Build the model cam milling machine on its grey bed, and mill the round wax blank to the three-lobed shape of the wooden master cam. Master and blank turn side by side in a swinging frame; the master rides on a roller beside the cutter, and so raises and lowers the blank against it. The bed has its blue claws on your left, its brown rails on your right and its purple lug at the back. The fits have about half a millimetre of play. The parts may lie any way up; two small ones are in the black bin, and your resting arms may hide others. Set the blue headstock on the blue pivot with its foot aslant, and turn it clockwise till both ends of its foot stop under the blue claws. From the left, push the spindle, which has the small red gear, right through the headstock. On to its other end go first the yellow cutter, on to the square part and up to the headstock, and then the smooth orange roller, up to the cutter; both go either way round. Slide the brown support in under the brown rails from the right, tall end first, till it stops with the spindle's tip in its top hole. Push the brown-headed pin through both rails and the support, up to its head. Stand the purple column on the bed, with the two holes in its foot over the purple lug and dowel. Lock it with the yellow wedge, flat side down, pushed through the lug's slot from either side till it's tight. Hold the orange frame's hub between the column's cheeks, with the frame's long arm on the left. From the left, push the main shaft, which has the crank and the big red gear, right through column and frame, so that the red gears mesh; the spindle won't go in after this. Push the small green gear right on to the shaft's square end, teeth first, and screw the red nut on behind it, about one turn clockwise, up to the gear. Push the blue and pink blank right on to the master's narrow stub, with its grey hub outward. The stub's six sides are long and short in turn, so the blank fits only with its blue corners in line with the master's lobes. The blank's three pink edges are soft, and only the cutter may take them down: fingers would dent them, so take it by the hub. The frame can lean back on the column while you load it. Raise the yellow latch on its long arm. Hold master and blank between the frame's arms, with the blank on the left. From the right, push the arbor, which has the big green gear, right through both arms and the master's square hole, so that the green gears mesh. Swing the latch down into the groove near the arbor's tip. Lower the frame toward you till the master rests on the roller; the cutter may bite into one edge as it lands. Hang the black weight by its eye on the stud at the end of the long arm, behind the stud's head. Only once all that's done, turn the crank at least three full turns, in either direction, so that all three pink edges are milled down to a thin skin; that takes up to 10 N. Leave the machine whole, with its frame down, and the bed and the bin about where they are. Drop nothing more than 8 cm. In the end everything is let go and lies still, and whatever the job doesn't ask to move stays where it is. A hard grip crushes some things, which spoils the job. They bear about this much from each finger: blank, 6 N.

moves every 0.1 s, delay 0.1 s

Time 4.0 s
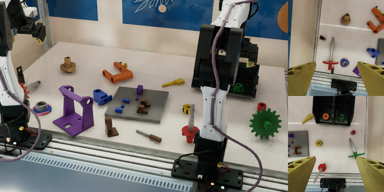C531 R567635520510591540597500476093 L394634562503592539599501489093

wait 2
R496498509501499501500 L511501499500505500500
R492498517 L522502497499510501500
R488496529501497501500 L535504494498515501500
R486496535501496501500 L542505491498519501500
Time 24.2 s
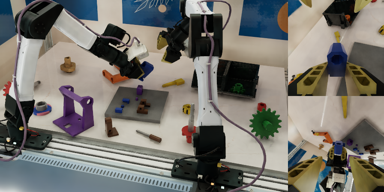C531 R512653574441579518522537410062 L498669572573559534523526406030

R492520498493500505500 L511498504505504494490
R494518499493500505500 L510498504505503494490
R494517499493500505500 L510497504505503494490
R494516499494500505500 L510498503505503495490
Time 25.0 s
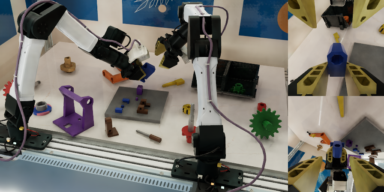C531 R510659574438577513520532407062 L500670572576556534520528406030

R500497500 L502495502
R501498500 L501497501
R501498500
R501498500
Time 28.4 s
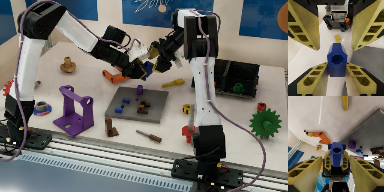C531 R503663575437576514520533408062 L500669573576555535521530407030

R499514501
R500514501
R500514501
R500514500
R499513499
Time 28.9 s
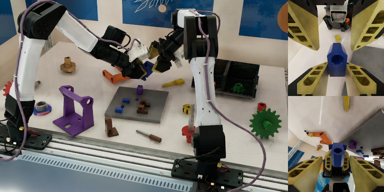C531 R503664575437576514519533408062 L500669573576555535521530407030

R500511499
R500506500
hold
hold
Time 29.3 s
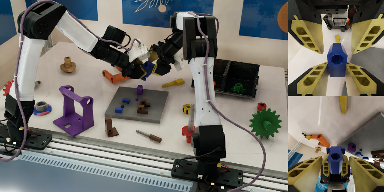C531 R503667575438578513520531407062 L500669573576555535521530407030

hold
hold
R500499500500500500460
R500500500500500500460
R500500500500500500460
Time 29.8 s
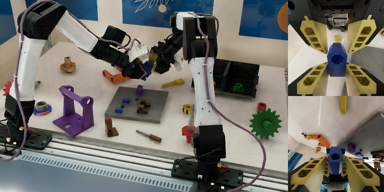C531 R503667575438578513520531407030 L500669573576555535521530407030

R500500500500500500471
R500500500500500500471
R500500500500500500471
L500500500500500500522
L500500500500500500522
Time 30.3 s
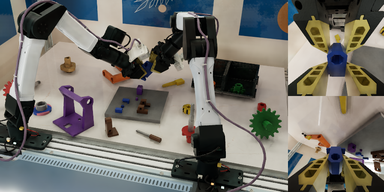C531 R503667575438578513520531407030 L500669573576555535521530407030

L500500500500500500519
L499502499
L499503499
L499503499
L499503499
L499503499
L499503499
L499503499
L499502499
L499502499
L499502499
L499502499
L499502499
L499502499
L499502499
L499502499
L499502499
L499502499
L499502499
L499502499
L499502499
hold
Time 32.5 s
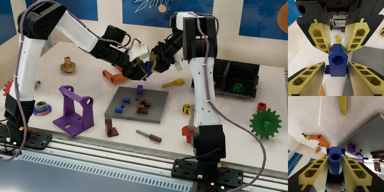C531 R503667575439578513520531407030 L500668573576554535521530407050

hold
hold
L491494496
L482487492
L471479493499499501500
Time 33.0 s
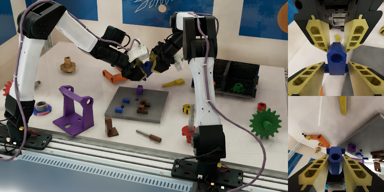C531 R503667575439578513520531407030 L499669572576555535521529407050

L464473497
L466478500498499502500
R499491501 L464486500495500504500
R499482502 L463492498492500505500
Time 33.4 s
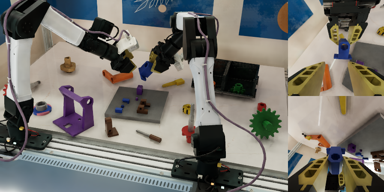C531 R503667575439578513520531407030 L488658573574554540526531409050

R499475503 L462494498491500506500
R498465499502498499490 L460490496491500505500
R497460493501496498490 L461488494491500505500
R497461490501494498490 L463486493491500504500
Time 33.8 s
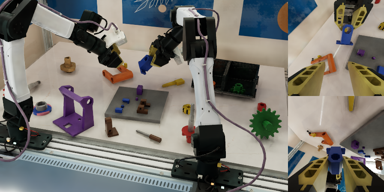C531 R503660577438577516520534408030 L476656575569560540530527408050

R495475487502490496490 L464483491491500503500
R495490483503487494490 L464480489491500502500
R495500482503486493490 L466478488491500501500
R495503485505485492490 L466476485491500500500
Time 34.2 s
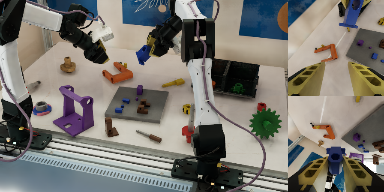C531 R500651575438577513529538412030 L460652574564566539535521409050

R496503489508484492490 L467477482491500500500
R498503492509485491490 L468478480491501500500
R499504493510484491490 L469478476490500499500
R500504493510484490490 L469478473490500499500
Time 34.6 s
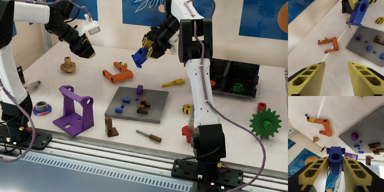C531 R497652572439579510542543420030 L448646571560570539539516410050

R500505493510484490490 L471479471490500498500
R500505492510484490490 L473478468490500497500
R499505492510483490490 L475477465489500497500
R500506492510484491490 L478479465490500497500
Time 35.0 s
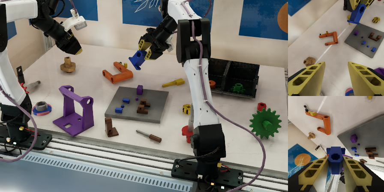C531 R495653571441581508555547431030 L437640565558572537545510411050

R500506491510482490490 L481479464490500496500
R500506490512480489490 L483481463490500495500
R498503491514478489490 L491486471491501495500
R498503489514477489490 L499489480494503496500
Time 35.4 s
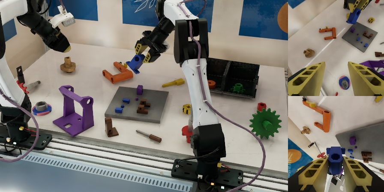C531 R492656568444583504569549446030 L429636557556574536550505413050

R498501490515476490490 L505492487495504496500
R500499490515476490490 L505492492497504496500
R500497491516475490490 L506491494498504496500
R500495491517475490490 L506491495498503496500
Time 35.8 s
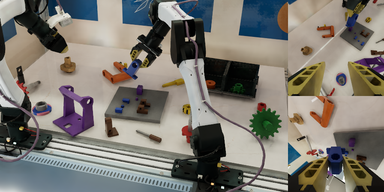C531 R489659565448586501581549467030 L429636554557575533548502413050

R500495490516475490490 L504493496498503497500
R500494490516475491490 L503498497498502498500
R501489491517474491490 L501501499
R502489491517474492490 L500503500
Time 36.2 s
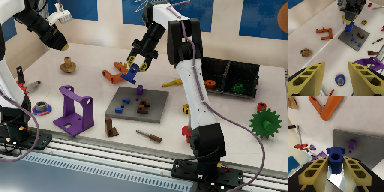C531 R487662562453588497588547488030 L430633553560573532546501411050

R502487491518474492490 L500503501
R502487490517474492490 L500502501
R501482492519474493490 L500501501
R500478494520473494490
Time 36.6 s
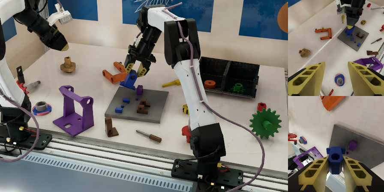C531 R484667557458591492589542516030 L430634553560573531546499411050

R501478494519473494490
R501479495519473494490
R502480494518473493490
R503481493518473493490
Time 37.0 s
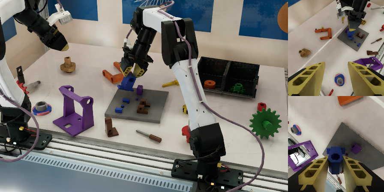C531 R482667554463592491583537542030 L430634553560573531546499411050

R503480493517473494490
R503480493517473494490
R503479494517473494490
R503480494517473494490
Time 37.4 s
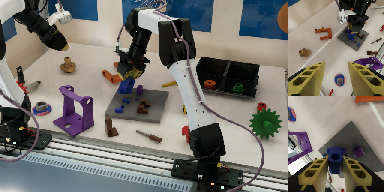C531 R481669551468594490571531564030 L430634553560573531546499411050

R503479494517473495490
R503480495516473495490
R504479495516473495490
R503479495516472495490
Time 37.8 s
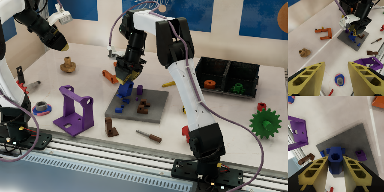C531 R479670548472595489556525579030 L430634553560573531546499411050

R504480494515472495490
R504480495515472495490
R504480495515472495490
R504480495515472495490
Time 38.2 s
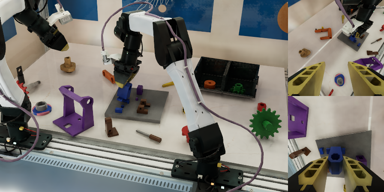C531 R478671544478597489531518593030 L430634553560573531546499411050

R506478498513479496490
R506479498512480496490
R506480498512480496490
R507480498511482496490
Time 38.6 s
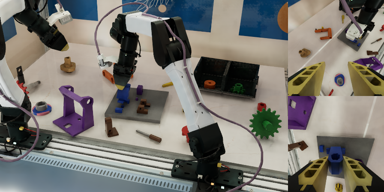C531 R477672542481598490512512598030 L430634553560573531546499411050

R506481497511480496490
R505481495511479496490
R505482496510481496490
R505481497508487497490
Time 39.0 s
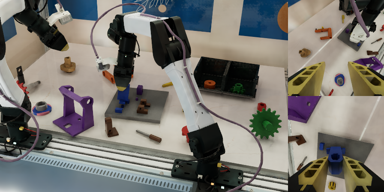C531 R477672541484598491498509600030 L430634553560574531546499411050

R506481500507492497490
R508481501507495498490
R508481501507496498490
R508481501507497498490
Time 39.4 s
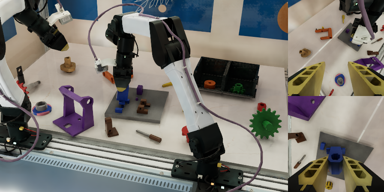C531 R477672540486599492490507599030 L430634553560574531546500411050

R507482502506498498490
R504486502504499499490
R503493500
R502499499
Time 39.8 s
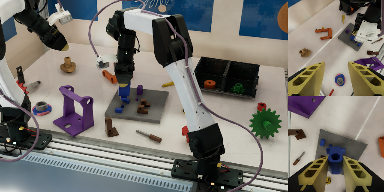C531 R478667541486599497489502599030 L430634553560574531546500411050

hold
hold
hold
R499500497501493499490
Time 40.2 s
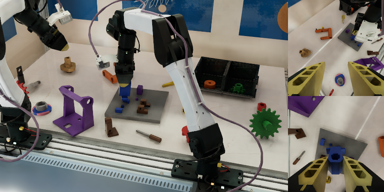C531 R479667541487599497488502599030 L430634553560574531546500411050

R497501494502485498490
R496502492503479497490
R497503490503476496490
R499504489503475495490
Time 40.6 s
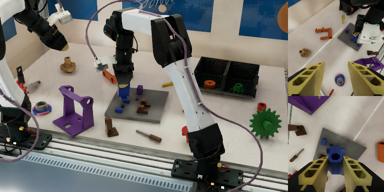C531 R477667539489599497475500597030 L430634553560574531546500411050

R501505489503475495490
R502506490503475495490
R502506492503476495490
R501505494503477496490
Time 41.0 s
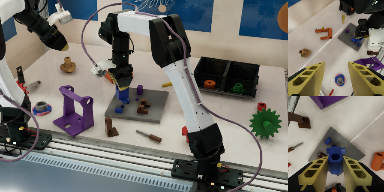C531 R477668535495600497449500586030 L430634553560574531546500411050

R500505495503479496490
R500507497502484497490
R501509499502489498490
R501511501501493499490
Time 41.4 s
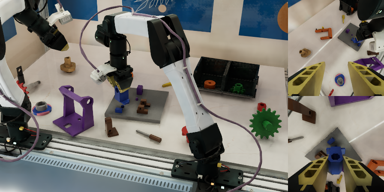C531 R477669533499600498436501577030 L430634553560574531546500411050

R501512502502495500490
R499510503502496500490
R499508503502497500490
R498504504
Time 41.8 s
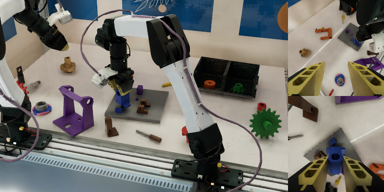C531 R477672533500600498432502573030 L430634553560574531546500411050

R498504504
R499504503
R499504503
R499504502
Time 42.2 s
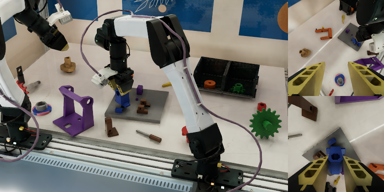C531 R477672533500600499431501572030 L430634553560574531546500411050

R499503501
R500502501
hold
hold
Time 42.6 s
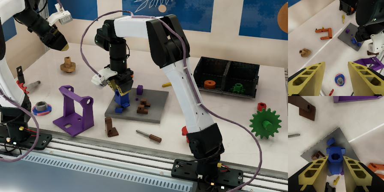C531 R477672534499600499431500572030 L430634553560574531546500411050

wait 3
R501502500
R502504500
R502504500
R501503501
R500501502
